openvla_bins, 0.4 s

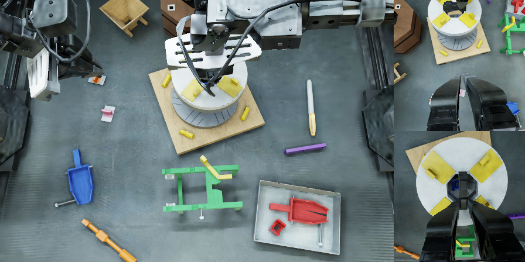R 26 -108 640, -1 16 99, 99 -10 3, 12. L -173 -107 584, 67 14 73, 15 93 -32, 3. Camera 722, 0 -33 -94

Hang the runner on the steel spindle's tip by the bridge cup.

128 135 144 127 129 127 0 128 128 128 128 128 128 7
